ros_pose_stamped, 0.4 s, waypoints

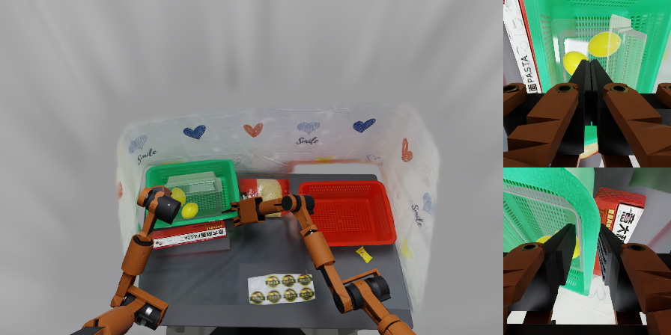R 546 132 102, 18 62 -77, -92 -17 -35, 19. L 550 317 198, 36 0 -93, 92 16 36, 0. Camera 49 54 1330, 50 -1 -87, 1 -100 2
right_pose: {position: {x: 0.5460, y: 0.1322, z: 0.1017}, orientation: {x: -0.755, y: 0.560, z: 0.120, w: 0.319}}
right_gripper: {position: 0.0195}
left_pose: {position: {x: 0.5500, y: 0.3173, z: 0.1978}, orientation: {x: 0.638, y: 0.747, z: 0.122, w: 0.140}}
left_gripper: {position: 0.0000}

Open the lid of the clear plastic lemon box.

right_pose: {position: {x: 0.5420, y: 0.1358, z: 0.1015}, orientation: {x: -0.757, y: 0.557, z: 0.122, w: 0.318}}
right_gripper: {position: 0.0106}
left_pose: {position: {x: 0.5632, y: 0.3130, z: 0.2112}, orientation: {x: 0.643, y: 0.755, z: 0.075, w: 0.098}}
